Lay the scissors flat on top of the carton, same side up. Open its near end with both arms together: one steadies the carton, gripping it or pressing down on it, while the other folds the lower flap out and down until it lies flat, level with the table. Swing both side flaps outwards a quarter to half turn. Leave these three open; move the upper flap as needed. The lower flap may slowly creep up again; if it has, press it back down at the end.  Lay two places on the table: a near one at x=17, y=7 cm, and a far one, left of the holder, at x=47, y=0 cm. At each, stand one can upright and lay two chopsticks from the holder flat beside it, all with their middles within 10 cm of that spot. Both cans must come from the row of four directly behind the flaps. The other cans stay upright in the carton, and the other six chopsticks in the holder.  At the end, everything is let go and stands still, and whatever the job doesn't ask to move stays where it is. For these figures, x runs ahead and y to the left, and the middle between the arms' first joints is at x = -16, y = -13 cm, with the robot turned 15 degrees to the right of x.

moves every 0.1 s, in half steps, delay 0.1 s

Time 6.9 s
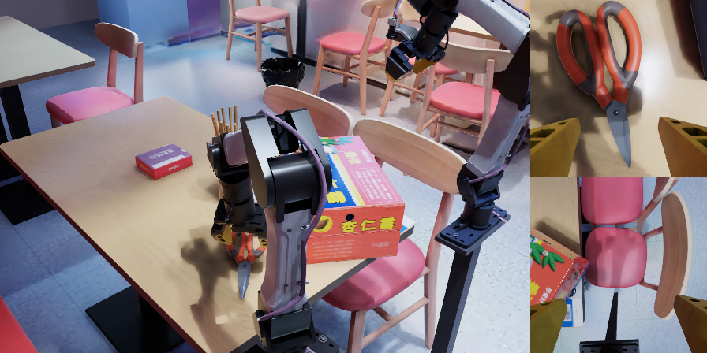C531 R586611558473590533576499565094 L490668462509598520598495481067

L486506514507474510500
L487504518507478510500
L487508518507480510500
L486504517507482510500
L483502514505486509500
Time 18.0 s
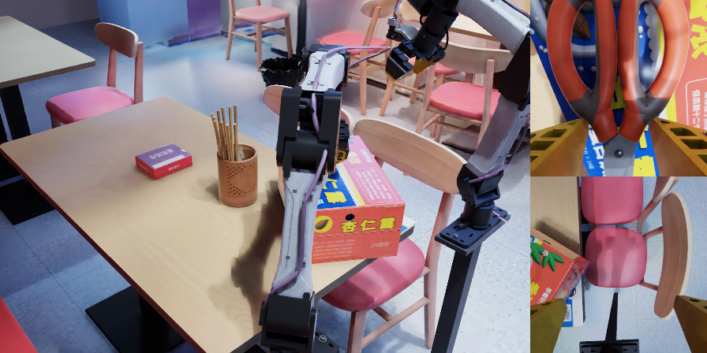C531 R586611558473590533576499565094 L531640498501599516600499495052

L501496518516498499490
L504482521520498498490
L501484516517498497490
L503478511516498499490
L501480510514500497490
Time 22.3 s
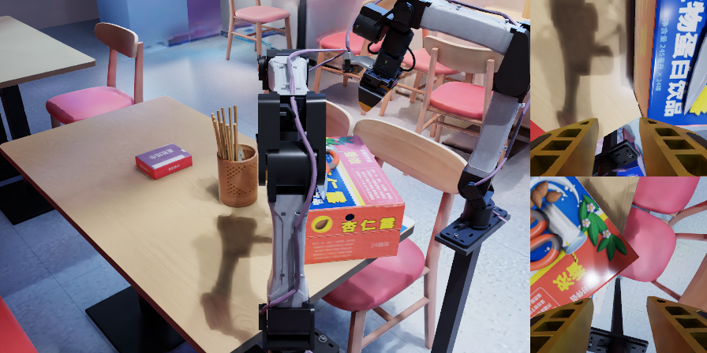C531 R562623539477596515549498587043 L508635471501600509599498513031

R455548462493484490491 L470556429486494491491
R464556471493488490500 L481566454492494491481
R475554483496494493500 L496566479497496491482
R485548490 L507566496500498492495
R487538493499498499500 L507556502503498492500
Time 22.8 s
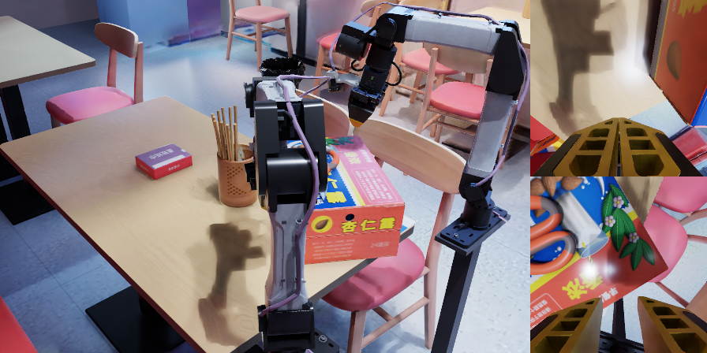C531 R555632533481598510542499591030 L504647461502600499598498518000

R489530494 L506542503504498493500
R493530496 L511532503503498494500
R494532497 L517524500502498493500
R497532497 L520520498500498494500
R499526499 L520520495497496494500
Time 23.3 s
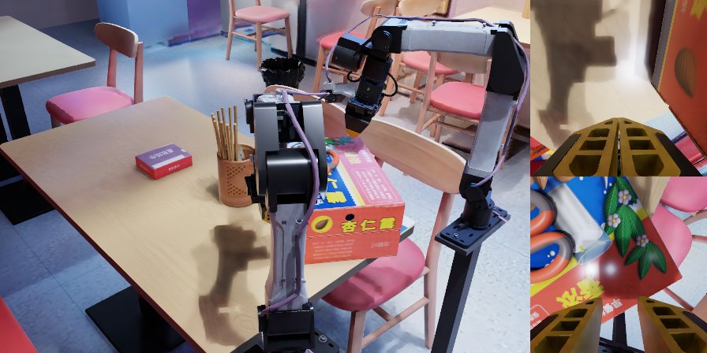C531 R554638532482598509541499591030 L504654462503600502598497519000

R499520499 L521520493496498493500
R500520497 L521520493496498493500
R500518497 L521522491494498494500
R501516496 L523522489494498494500
R501510496 L517518489494498494500
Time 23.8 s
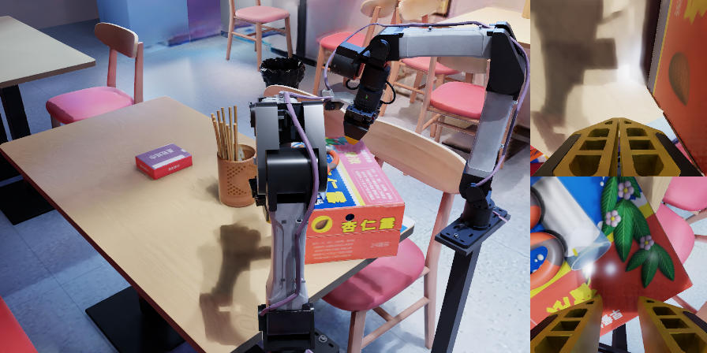C531 R554643532482598509541499591030 L507656463503600502598496519000

R501504496 L512514489494498494500
R503500497 L510512487494498494500
R504500496 L509512486494498494500
R504500496 L509512486494498494500
R504500496 L509512486494498494500
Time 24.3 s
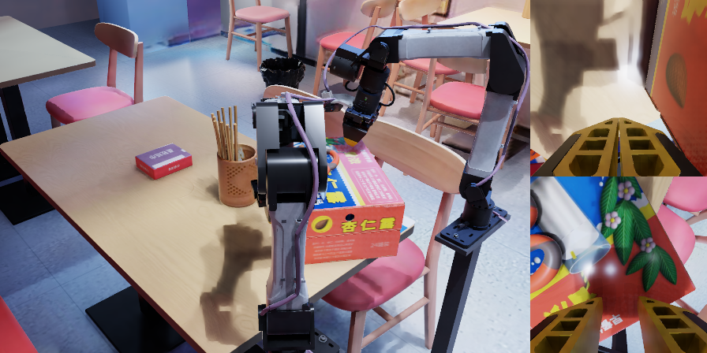C531 R553644533482598509541499591030 L507656463503600503598496520000

R506500494 L509512486494498494500
R506500494 L509512486494500494500
R506500494 L509512486494500494500
R506500494 L509512486494500494500
R506500494 L509512486494500494500
R504498496 L509512486494500494500
R503498497 L509510486494500494500
R503498497 L507508487494500494500
L506504492
L504504493
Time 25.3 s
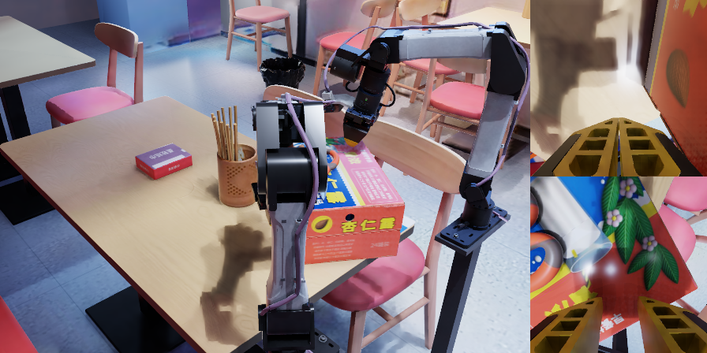C531 R553644532482598509541499591030 L508657462505600501598495520000

L504504493
L502504493
L502504493
L502504493
L502504493
L502504493
L502502493
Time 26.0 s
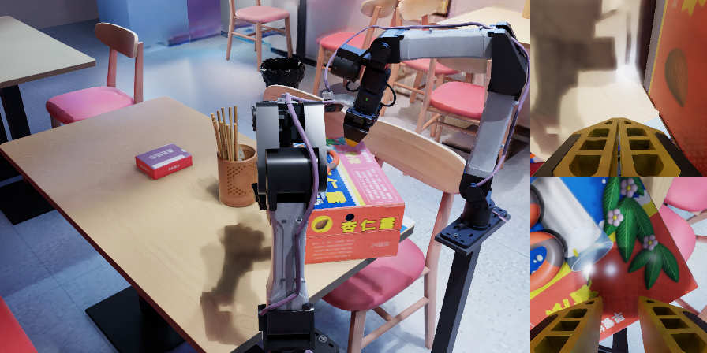C531 R554643532481598509541499591030 L508657462505600501598494520000

L501502496
L501500496
L501500496
R503506500 L511500497
R501512501 L524500499
R500516500 L534500501
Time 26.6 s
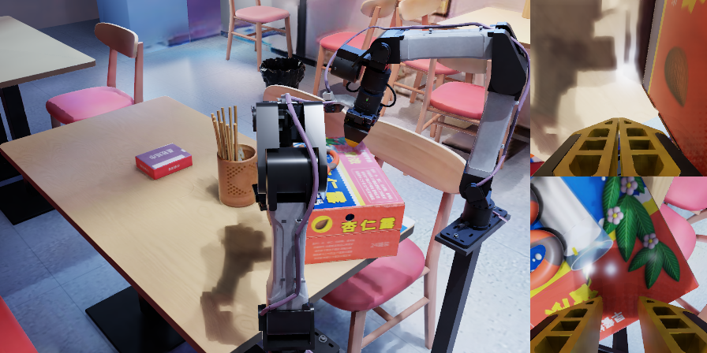C531 R554644532482598509541499591030 L509658462506600501598494520000

R494514503 L537500504
R491514505 L534498503
R490514507 L532496508
R490514507 L531496492
R491518505 L534496481501502496500
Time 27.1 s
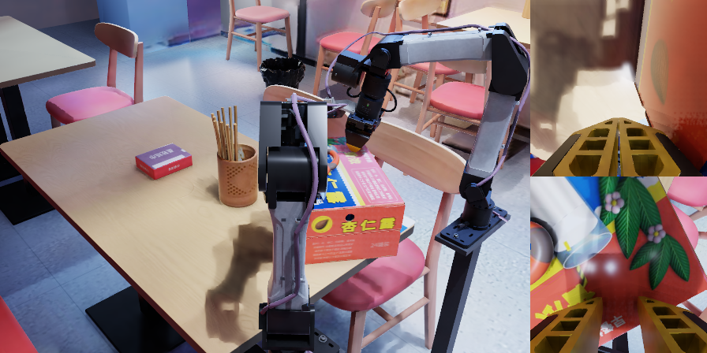C531 R555647531483598508541499591030 L513658461503600499598498521000

R491522505 L537498467503508492500
R491528505 L539498457504512490500
R491528505 L541500453506512489500
R491528505 L542502454507514487500
R491528505 L542508451509510486500
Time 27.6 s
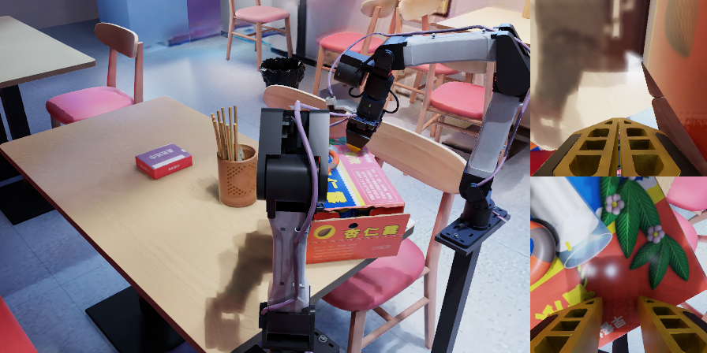C531 R555647531480598510541499591030 L514660452499600496598502518000

R491528505 L542512454509508486500
R491528505 L540520456510506485500
R491528505 L540524458510504485500
R491528505 L539530460510504485500
R491528505 L539534463509504486500
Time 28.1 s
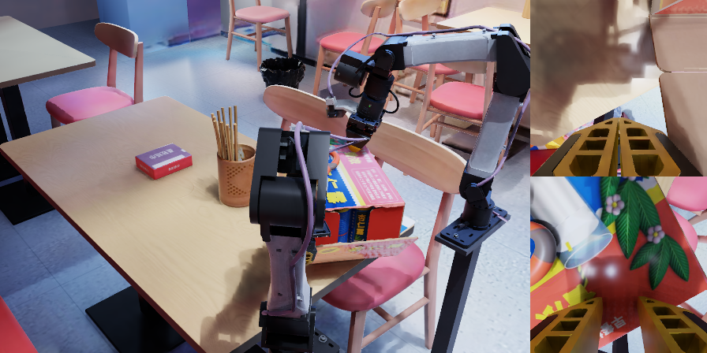C531 R555647531480597510541499591030 L516666440499600496599502516000

R491528505 L536536471509504486500
R491528505 L536538479510502485500
R491528505 L536538485510502485500
R491528505 L534540487512500486500
R491528505 L520522498512500486500
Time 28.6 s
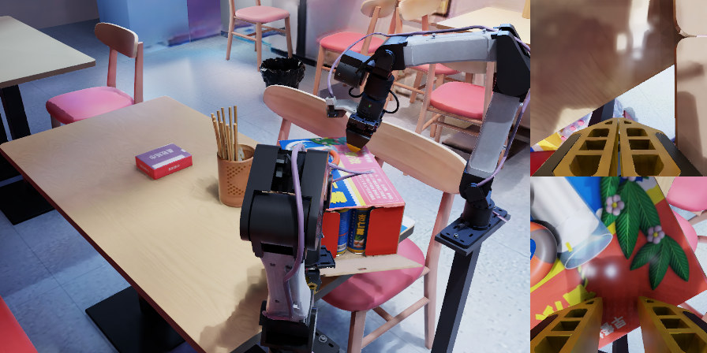C531 R555647531480597510541499591030 L517676430499600495599502514000

R491528505 L507506507512500486500
R491528505 L481482521512500486500
R491528505 L458472526509502489500
R491528505 L458446529514508495500
R491528505 L475420535523516498500
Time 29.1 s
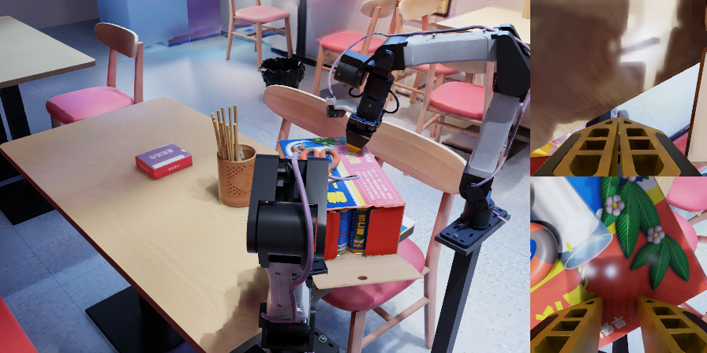C531 R555647531480597510541499591030 L514677430505600498598496519000

R491528505 L489416532524520499500
R491528505 L505416528531520501500
R491528505 L516420526535518502500
R491528505 L531436529541518502500
R491528505 L539450535547516502500
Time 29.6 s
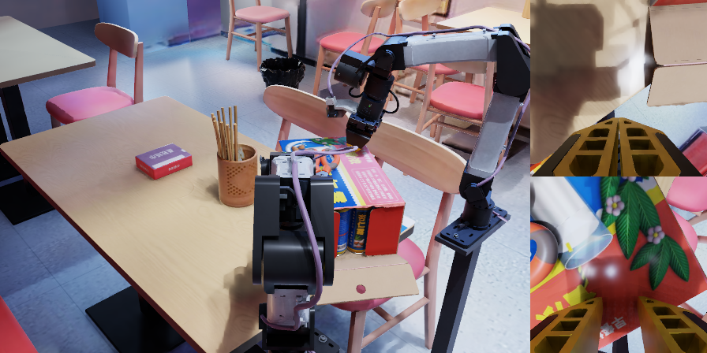C531 R555647531480597510541499591030 L514662436507598519600492506000

R491528505 L543472536549512502500
R491528505 L544488540552508502500
R491528505 L544494543552506502500
R491528505 L544490552557502501500
R491528505 L546486559561500500500
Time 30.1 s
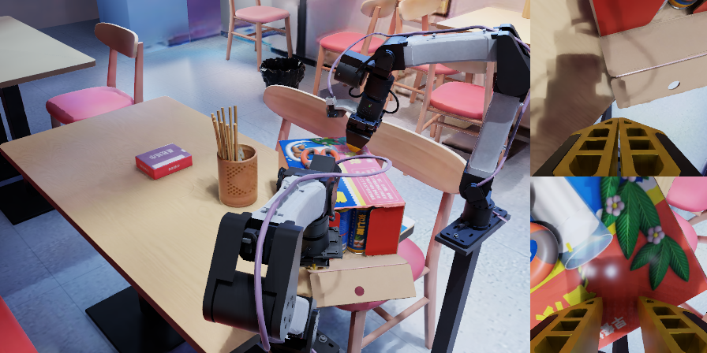C531 R555647531480597510541499591030 L524662438511592538599493490000

R491528505 L546482562562500498500
R491528505 L547480566564498497500
R491528505 L548480570567498494500
R491528505 L545494579560498493500
R493528507 L539504584552496494500
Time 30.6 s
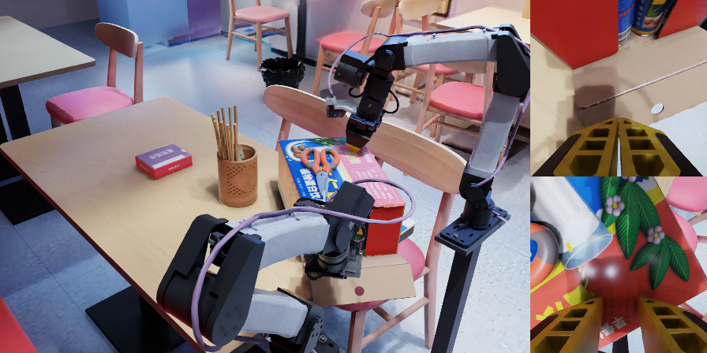C531 R555647531480597510541499591030 L534668443514578561598499478000

R491528505 L534498578543494492500
R493528507 L528494564538496491500
R493528507 L524488554538496488500
R500500500500500500500 L500500500500500500500
L500500500
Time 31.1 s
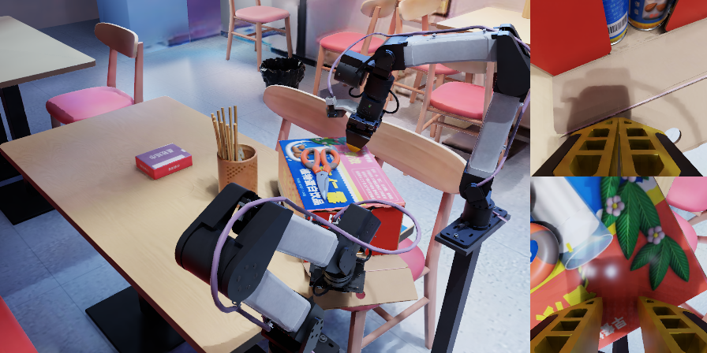C531 R555647531480597510541499591030 L535678446511576564597504478000

L499488496
L506482506
L507482510506500497500
L507480513507500496500
L508480511507500496500
L508480511507498496500
L519472520511500495500
L543452539523498492500
L579428560538498488500
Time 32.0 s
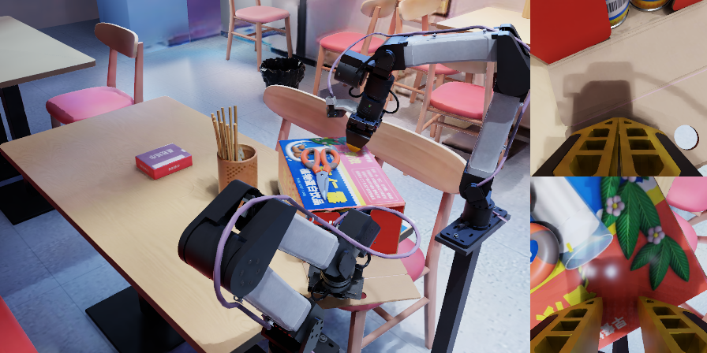C531 R555647531479597510541499591030 L535680444510578561597506477000

L612402576553496480500
L620390579559492471500
L595398567553488468500
L558416552540484472500
L526436539529484481500
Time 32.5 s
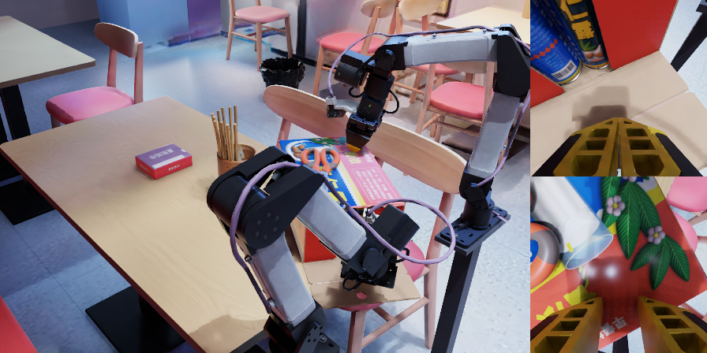C531 R555647531479597510541499591030 L552673451517566574596506472000

L512450530520488486500
L512456524516490488500
L512460521514492489500
L512460521514492489500
L511462520514494489500
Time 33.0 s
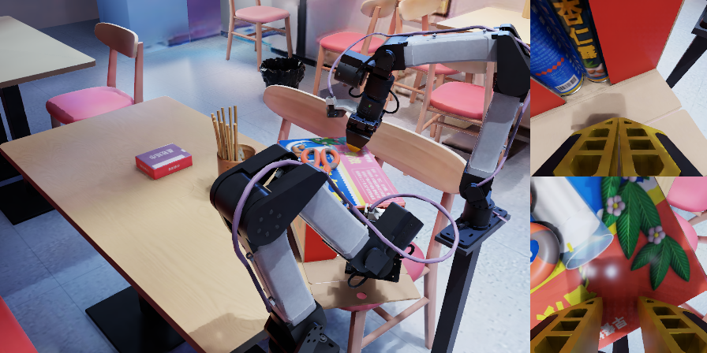C531 R555647531479597510541499591030 L553670453516562577597504476000

L512462519514494489500
L512464519513494490500
L512464519513494490500
L512464519513494490500
L511466517513494490500
L512464519513494490500
L512464519513494490500
L512466519513494490500
L512466519513494490500
L512464519513494490500
L511464517513494490500
L511464517513494490500
L511464517513494490500
L511464517513494490500
L511464517513494490500
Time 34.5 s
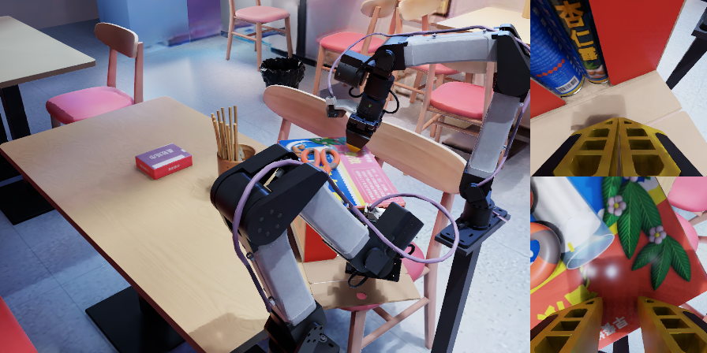C531 R555647531479597510541500591030 L553670453516561578597504477000

L511468517511496492500
L510474513509498492500
L504484507504498496500
L501490504
L500492503
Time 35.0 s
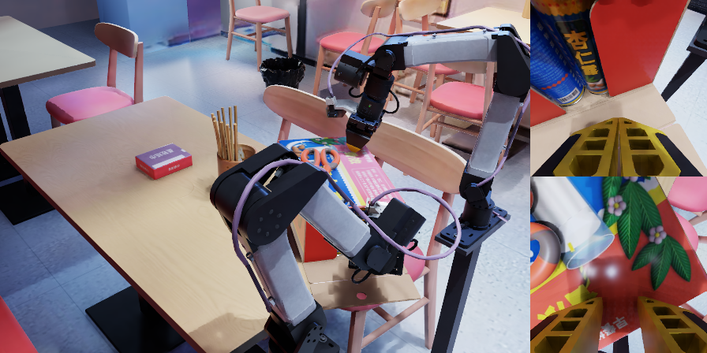C531 R555647531479597510541500591030 L555667455517557581598502479000

L501494501
L501496501
L501496501
L500496500
hold
R500470500 L500496506501500499540
R500440500 L498496510501500499540
R499412501 L498496516501502499530
R500420500 L501498513500502500505
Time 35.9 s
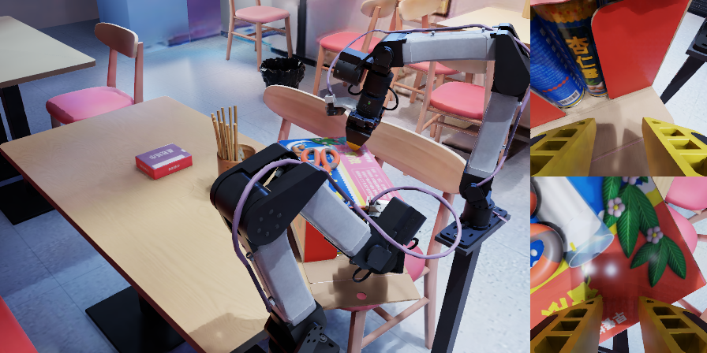C531 R554643531480598510541499591030 L555666456517556581598501479041

R521426507503506503500 L501500518
R541434516501510501500 L504504521
R546420525503514503500 L505504528
R557424539507520510500 L507504530499506501500
R567438544510522513500 L509502530500508500500
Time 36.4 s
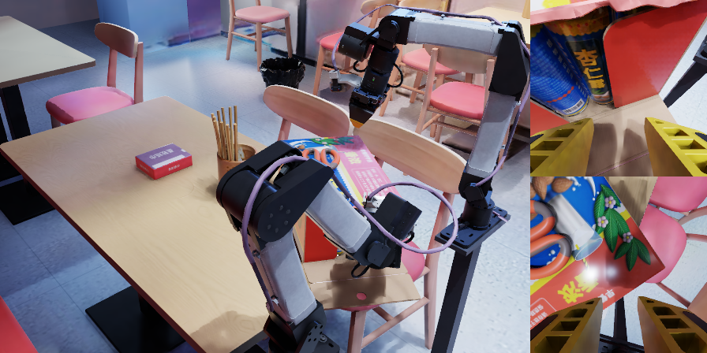C531 R557631535479597512546499589030 L554666460515556582598501481044

R578454547510524513500 L511500528500508500500
R560466531508516511500 L511500520499508499500
R555472531507514510500 L511498520499508499500
R556474535508516511500 L508500523499508499500
R561472544510518513500 L507502527499506501500
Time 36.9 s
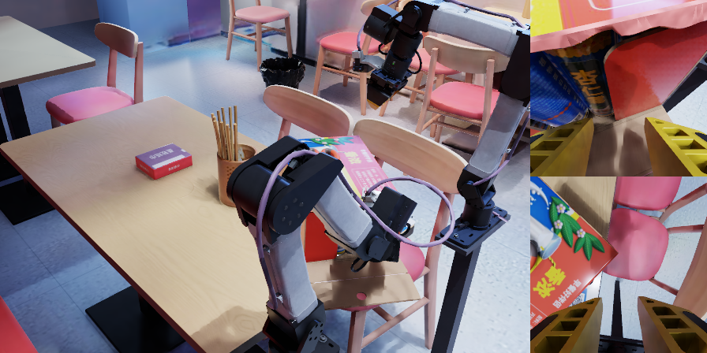C531 R570625545477595521561497579030 L554666464515555582598501481044

R549472533510514513500 L508504523499506501500
R533470526511508514500 L510502513500508500500
R525474523510506516500 L508500506499506499500
R524474522510506516500 L506502503499506499500
R521474519510506513500 L504504501
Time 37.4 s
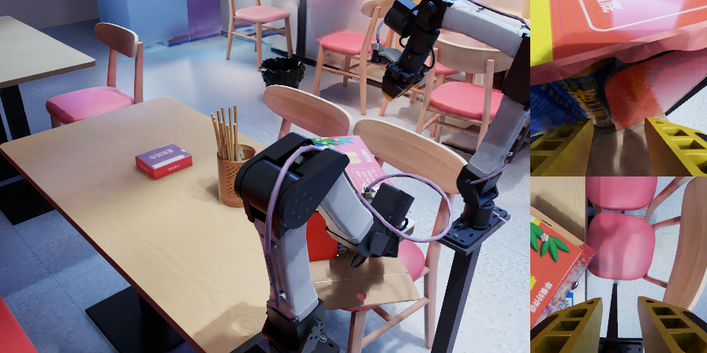C531 R580623553478594527571497570030 L555666467516555582598501481044

R512474513510502513500 L504504501
R508476511510500513500 L503504503
R507476510510502513500 L503504503
R507476510508502511500 L503504503
R505476509508500511500 L503504503
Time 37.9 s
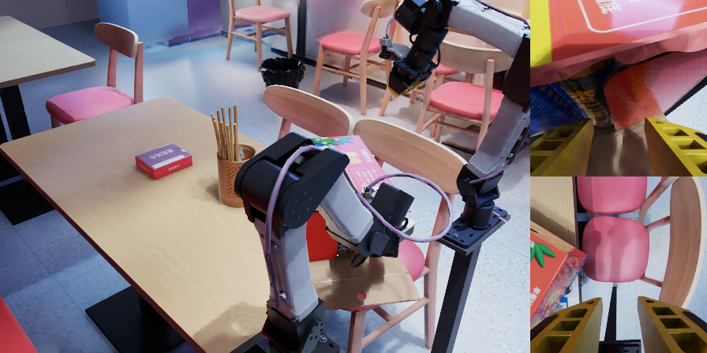C531 R585622557477593529575497566030 L555666467516555582598501480044

R507476510508500511500 L503504503
R503476506508500511500 L503504500
R497476503508498511500 L503504500
R493476498510496510500 L503504500
R493476498510496510500 L503504500
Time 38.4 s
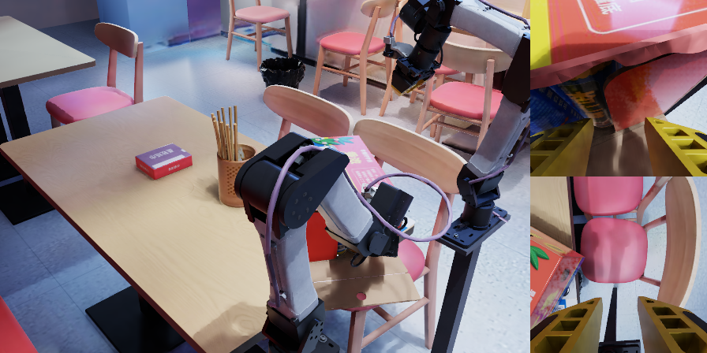C531 R587622558477593530577498564030 L555666467516555582598500480044

R493476498508496509500 L503504500
R494478497508496509500 L503504500
R494478497508496509500
R493478498508496509500
R493478498507496510500
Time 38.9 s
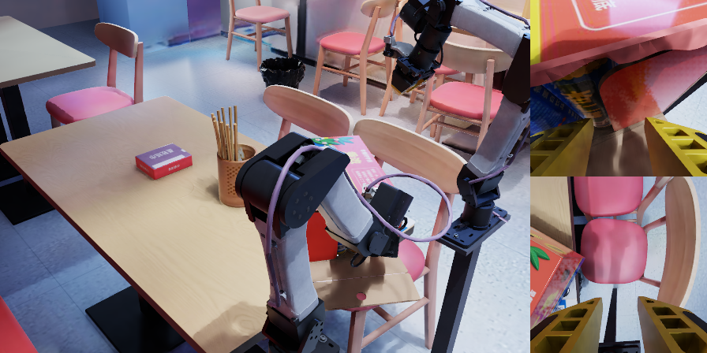C531 R587621558477592531576498564030 L555666467517556581598501479044

R494478497507496510500
R494478497508496509500
R494478497508496509500
R493478498508498509500
R494478497508498509500
R494478497508498509500
R496478499508498509500
R494478497508498509500
R494478497508498509500
R494478497508498509500
R496478499508498509500
R496478499508498509500
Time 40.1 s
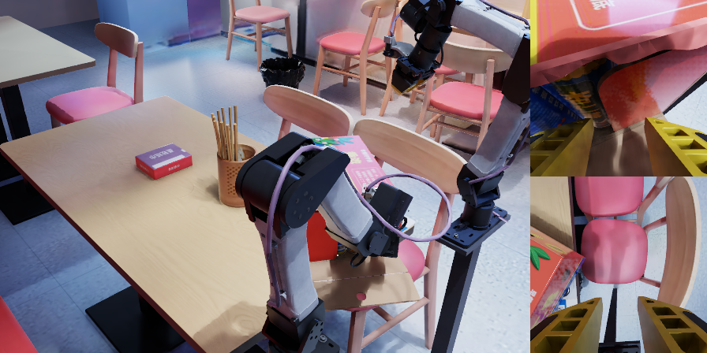C531 R587621558476592531576498565030 L555666467518556581598501478044

R493482498507498507500
R493486498504498507500
R494486500504498507500
R494488500504498507500
R493488498504498507500
R494488500504498507500 L514500503
R494488500503498506500 L528500506
R496488499503498506500 L541498508
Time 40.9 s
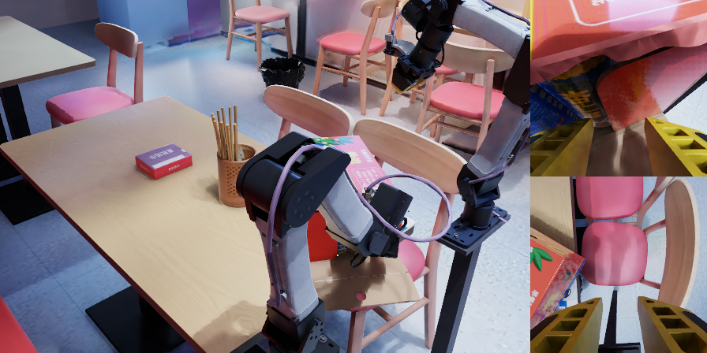C531 R586620558475591532576498565030 L556668468517557580598501478044

R496488499504498504500 L546490511
R496488499504498504500 L537486501
R496488499504498504500 L527486491504496496500
R496488499504498504500 L530484482503500494500
R496488499504498504500 L536484474502504493500
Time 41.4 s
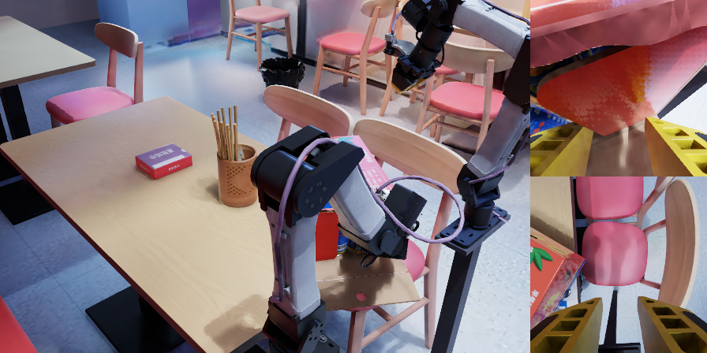C531 R586620558475591532576498565030 L559668467513557581598505481044

R497488500504498504500 L540484467496502493500
R497488500504498504500 L546482461492500491500
R497488500504498504500 L559480457489492491500
R496488499504498504500 L572480456487486490500
R496488499504498504500 L584480466492480489500
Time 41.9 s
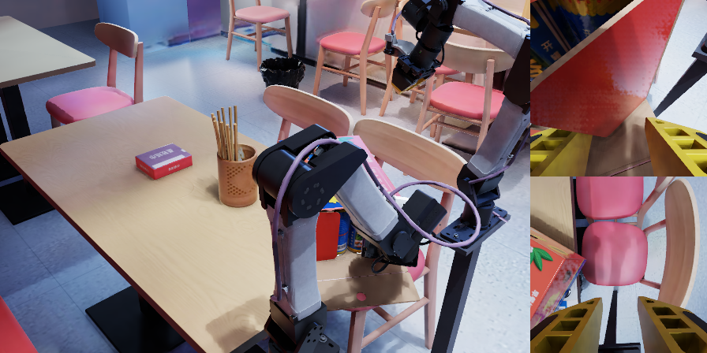C531 R586620558475591532576498565030 L565668461510561579598505483045

R496488499504498504500 L564496472493470496500
R496490501 L541512482494464506500
R496492501 L537512492497464508500
R496492501 L537506509501466507500
R496492501 L536502518501470507500
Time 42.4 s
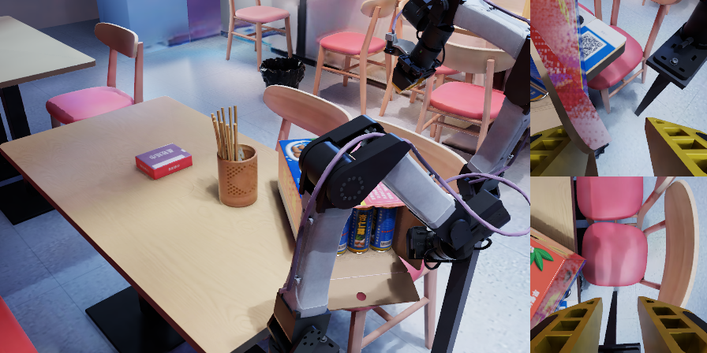C531 R586620558475591533576498565030 L584666459505563577600498495045

R497492500 L517502481503472509500
R494492500 L500500439501476510500
R496492499 L485500418503480511500
R497494500 L446502430504476513500
R499494501 L412500452507470513500
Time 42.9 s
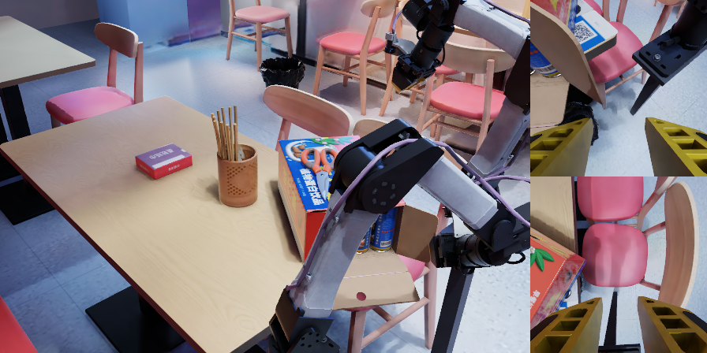C531 R586619558474591533576498565030 L593666453497564577600496507045

R497494500 L389500463508466514500
R497494500 L376494475508468514500
R497494500 L376482486511472512500
R497494500 L383476494513476510500
R497494500 L385476505513478510500
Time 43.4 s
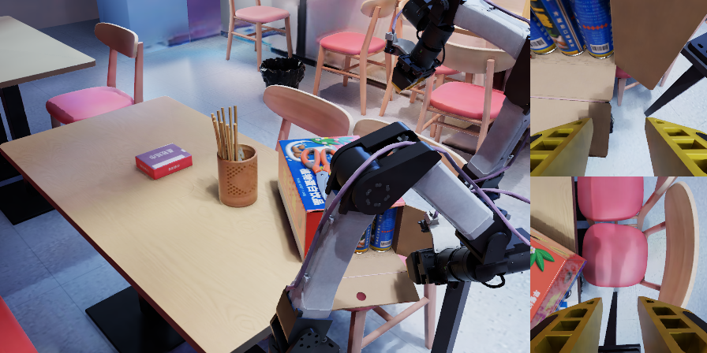C531 R586619558474591533576498565030 L577669447482563575597499524045

R497494500 L384480515511478512500
R499494501 L392482518511482512500
R497494500 L398482518511484512500
R497494500 L402482519510484510500
R497494500 L409484518510486510500
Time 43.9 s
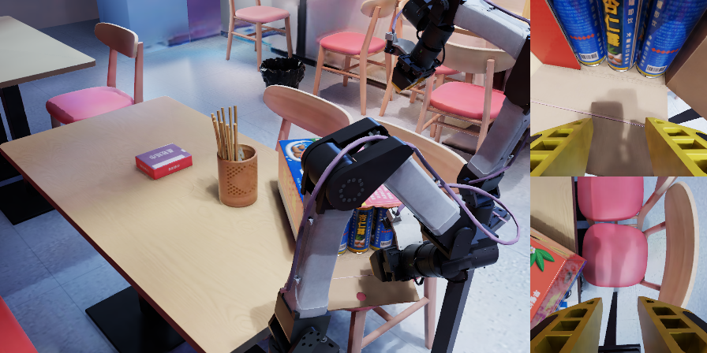C531 R586619558474591533576498565030 L559668450471561574593499537045

R499494501 L409484524508488511500
R499494501 L413484525508490511500
R497494500 L422484523507492513500
R497494500 L441484529507496513500
R497494500 L460488530505500514500
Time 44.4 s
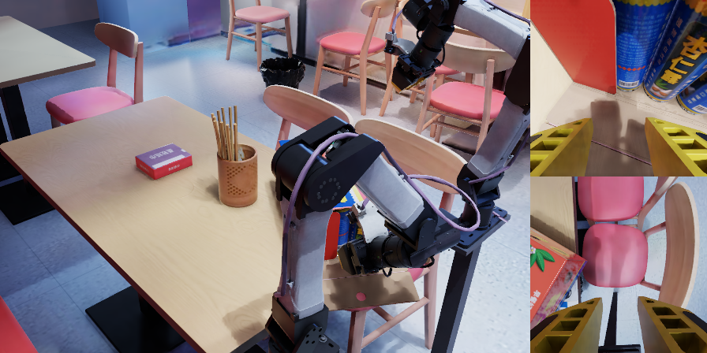C531 R586619558474591533576498565030 L544667456464559572588497547045

R500494500 L467490532504502513500
R499494501 L473490521503504514500
R499494501 L477488517501504513500
R497494500 L481488512501504513500
R497494500 L481490512501502510500
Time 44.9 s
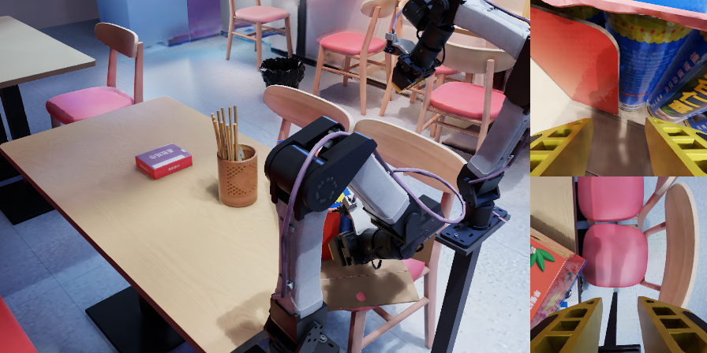C531 R586619558474591533576498565030 L541667462462557573588497547045

R497494500 L480492511501502510500
R499494501 L480494511500502511500
R499494501 L479496509498502510500
R499494501 L482496504498502510500
R497494500 L486498497497502508500
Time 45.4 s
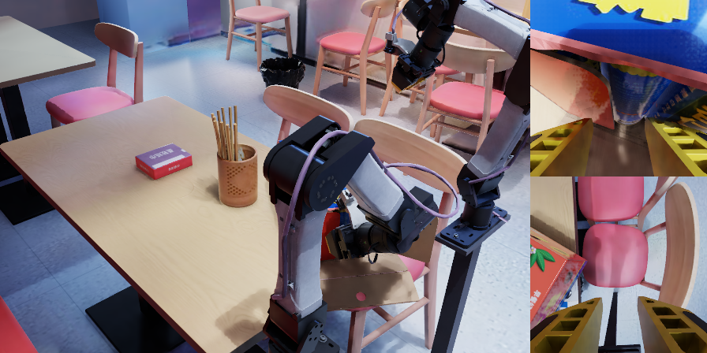C531 R586619558474591533576498565030 L540666466462556574588497547045

R497494500 L486500491497502508500
R499494501 L486502488497502508500
R500494500 L486502488497500508500
R500494500 L486502488497500508500
R499494501 L486500488497500508500
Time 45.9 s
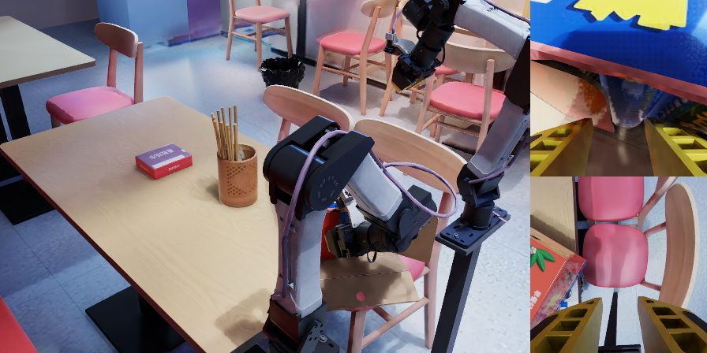C531 R586619558474591533576498565030 L539666466462556574589498546045

R499496501 L486500488497500508500
R499496501 L486500488497500508500
R499496501 L486500488497500508500
R499496501 L487500490497500508500
R499496501 L487500490497500508500
R499496501 L487500490497500508500
L487500490497500508500
L486500488497500508500
L487500490497500508500
L489500491498500507500
L490498493
L490498493
L490498493
L490498493
L490498493
L492498494
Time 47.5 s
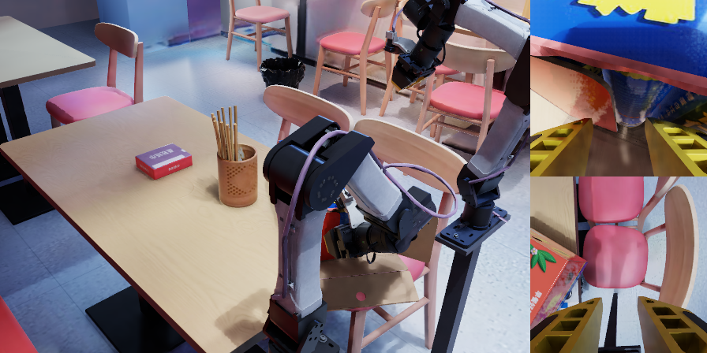C531 R586619558473590534576498565030 L539667466462556573589500547045

L493496496
L496496499
L497496500
L497496500
hold
L484498498
L469498497
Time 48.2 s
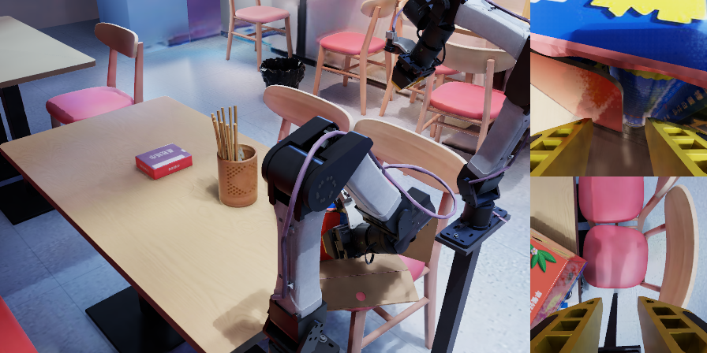C531 R586619558473590534576498565030 L538666465460556573588501547045

L460498496
L459496501
L479498495
L480500485
L479500476
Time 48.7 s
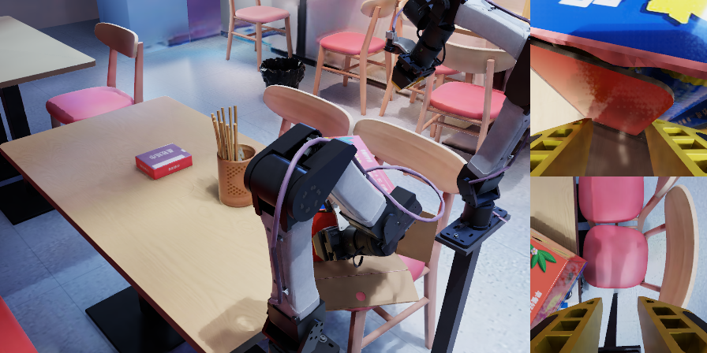C531 R586619558473590534576498565030 L533666464464556574590499545045

L477500467497496506500
L472500460493496504500
L470500454490496501500
L460502450484508498500
L453504445479518498500
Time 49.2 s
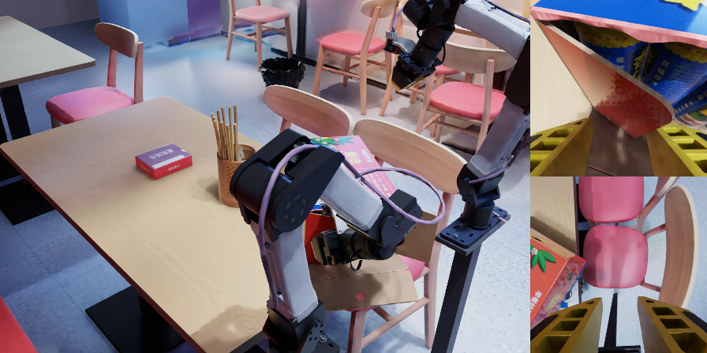C531 R586619558473590534576498565030 L532665458466558574591499542045

L457504453475532497500
L468504464470542495500
L469506474468550498500
L472508477467556501500
L475506483469562502500
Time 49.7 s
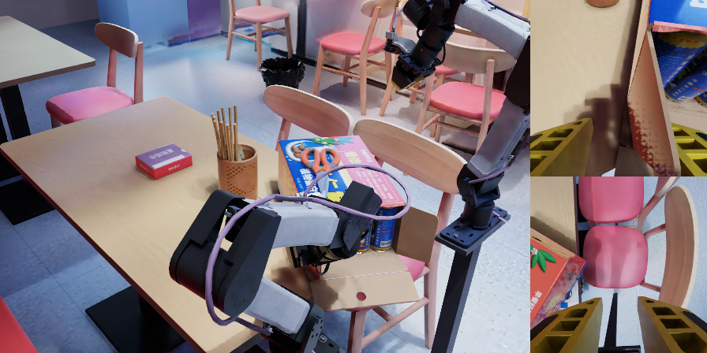C531 R586619558473590534576498565030 L519662451478566572595498531045

L476504487469568502500
L483502497473570501500
L499496504479568498500
L515480516490566493500
L526472522500556492500
